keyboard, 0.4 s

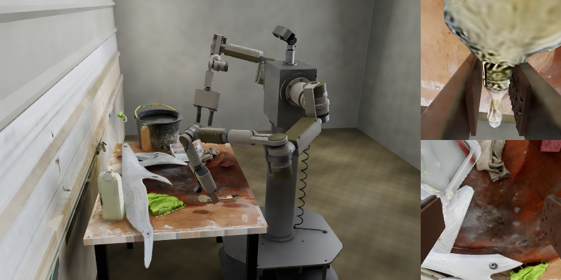R -34 603 1928, -12 98 -13, 77 1 -63, 71. L 15 774 1405, 37 92 13, -35 1 94, 17. Camera 835, 0 34 94, 100 0 0

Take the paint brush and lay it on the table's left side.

L> d46 f8 s47 i1 e4 l1 x17
